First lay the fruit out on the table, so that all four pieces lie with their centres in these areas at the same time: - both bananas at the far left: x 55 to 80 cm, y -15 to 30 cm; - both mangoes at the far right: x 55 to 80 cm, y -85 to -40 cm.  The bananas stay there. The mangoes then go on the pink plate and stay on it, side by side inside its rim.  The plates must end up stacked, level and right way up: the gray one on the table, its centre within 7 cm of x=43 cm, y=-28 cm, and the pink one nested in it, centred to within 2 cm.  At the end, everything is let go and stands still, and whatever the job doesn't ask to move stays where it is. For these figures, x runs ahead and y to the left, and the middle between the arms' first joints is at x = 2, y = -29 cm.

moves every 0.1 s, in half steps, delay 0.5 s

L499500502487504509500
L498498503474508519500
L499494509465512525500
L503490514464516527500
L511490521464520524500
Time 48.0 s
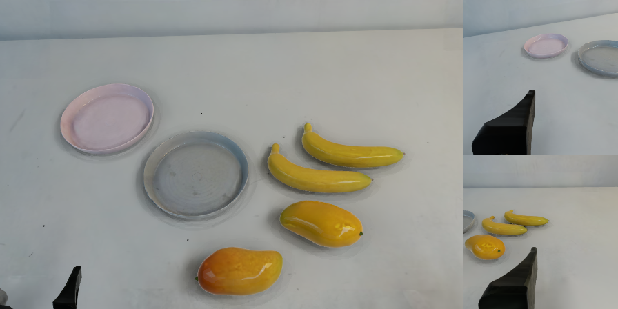C552 R583606298491532594600503508101 L438611297500536593599516493100

L517492525463524522500
R499500502494498494500 L528492531464528520500
R499502502489496488500 L536492537466532517500
R496500507481492481500 L547492541467534512500
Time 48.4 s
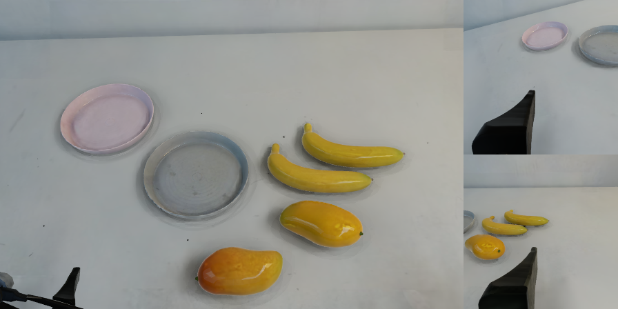C552 R583606298491532594600503508101 L438610298500549587596523487100

R492496509479488477500 L554494546467536512500
R484496511476482478500 L558496550468536510490
R476496511476478478500 L560498554470538510490
R467498512477474481500 L563500554474538507488
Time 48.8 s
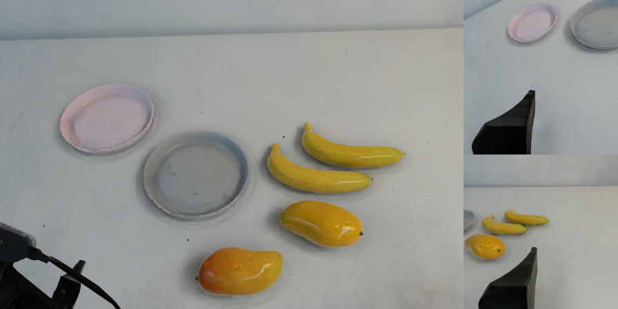C552 R583607298491534594600502508101 L440609302503566575590532469100

R459496512479472485500 L568502554477538507493
R455496512480470487500 L569504552480536506490
R452496513480470487500 L570508551481534504493
R449498513480468487500 L571508549483534504490
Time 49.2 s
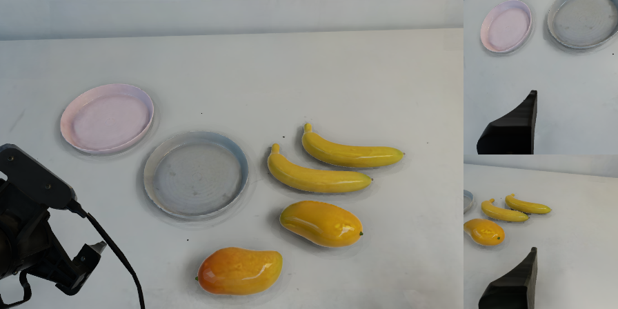C552 R581607299489546588599494515101 L448607310511579561579531446094

R448498512480468490500 L572510547486532503493
R443500512482466491500 L573510546487532501491
R440500512482466491500 L574512544487532501494
R436500512484466492495 L575512542490532501492
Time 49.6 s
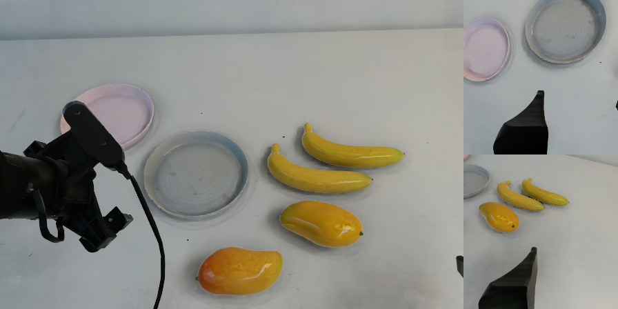C552 R574607300480558579594489532101 L458608320518586547564526428080

R434500511484466492495 L576514540491532499494
R433502510485466493500 L577514536491532499492
R431502509485464493500 L579514535492532497494
R432504507487464494500 L581514532494532499493
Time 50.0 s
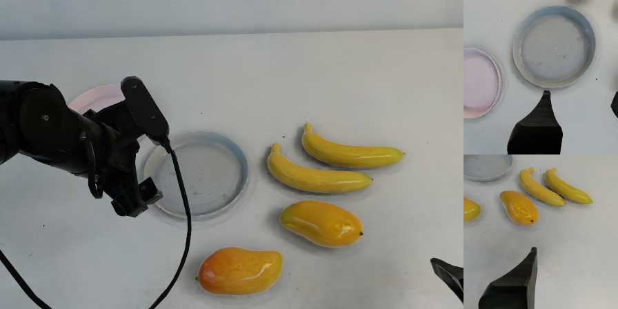C552 R566607302471568568586488549101 L469609330523590537549522416068

R430504506487466494500 L582514530495532497500
R430506503489466495495 L585514527496532495500
R428508502489466495495 L586514525498534496500
R427508499489466495500 L587512524499534494500
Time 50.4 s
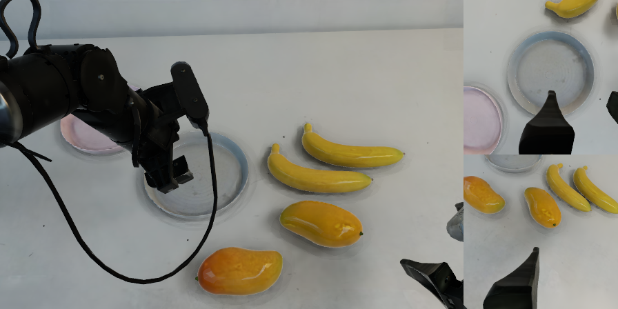C552 R556608304463575555575490565096 L480611338528591529533519408058

R427508497490466496500 L591512521499534494500
R427508497491468499500 L590512518500534493500
R428510495491468499500 L592512515501534494500
R429510493491468499500 L591510512503534492500
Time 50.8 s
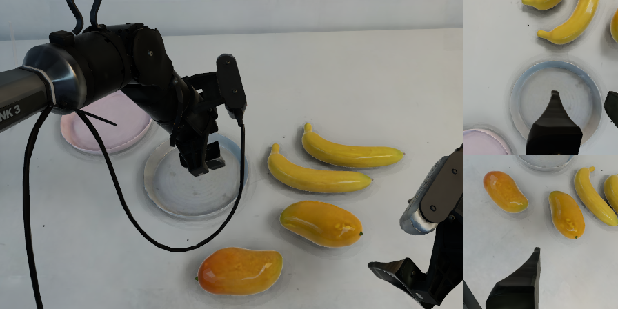C552 R545609305456580541561493579093 L493614344534591523516518403053

R430510492493470500500 L591508510503534492500
R432512488493470500500 L588506510505534492500
R433512486493470500500 L588504510508536491500
R453506489496480500500 L562502503504526493500
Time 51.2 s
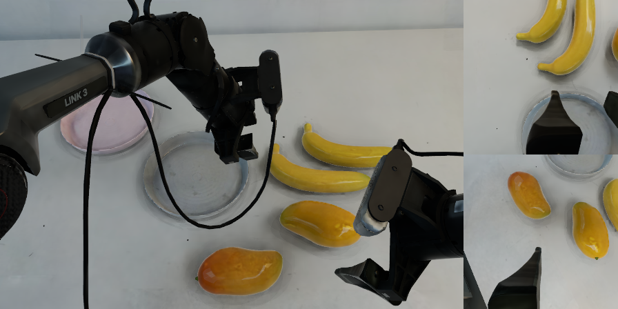C552 R534611305452583528545496589092 L506616350539590518498520402053

R456508491497482501500 L554502508506524494500
R459508493497482501500 L548502514508524495500
R458510495497480501500 L546502517510524495500
R465506495497484501500 L537502509508520495500
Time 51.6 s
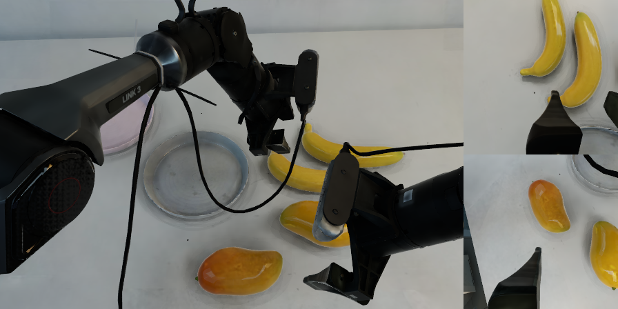C552 R523614304448584517530499595092 L520618354546588513481524405053

R471508498498486499500 L526502500504514498500
R474508500498486499500 L518500494499508497500
R476510501498486499500 L513498491
R477508502498488499500 L511498490498504499500
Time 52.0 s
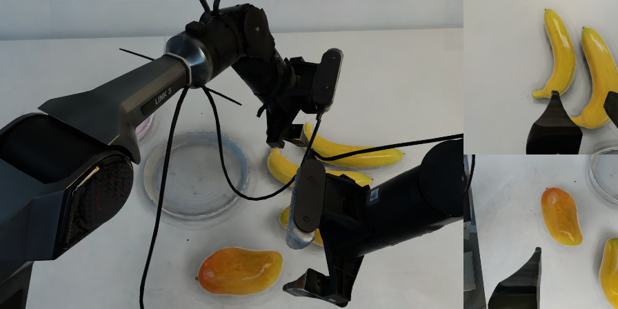C552 R516615303447584511521500598092 L529618358550586512469531410053

R478508501498488499500 L511498490
R478506501500488500500 L511498490
R478506501500488500500 L510500492
R481506500497490501500 L507500493
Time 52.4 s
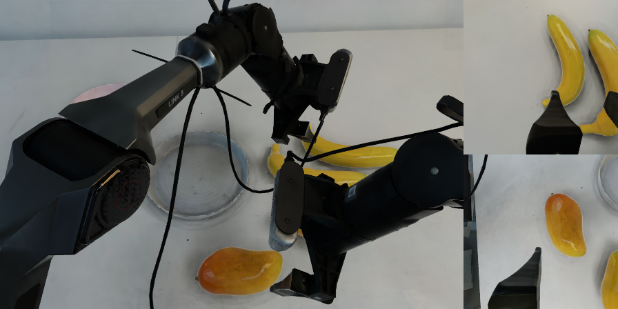C552 R512617304447585508514500599092 L532619360551585513463535414053

R487502499497494501500 L505500496
R492500497 L504500498
R493498496
R495498497
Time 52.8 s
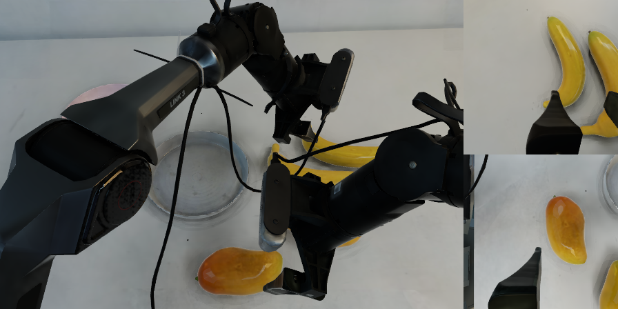C552 R510619304448585505508499600092 L532619360551585512463535414053

R495498497
R495500497
hold
hold
